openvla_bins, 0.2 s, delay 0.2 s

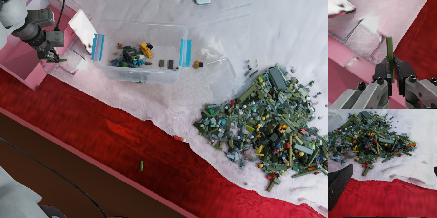R 402 316 997, 21 -59 78, 97 24 -8, 100. L -345 -158 1241, 13 31 94, 14 94 -33, 6. Camera 1274, 0 -29 -96

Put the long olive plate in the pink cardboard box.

128 128 128 128 128 128 255 112 116 135 131 124 101 0
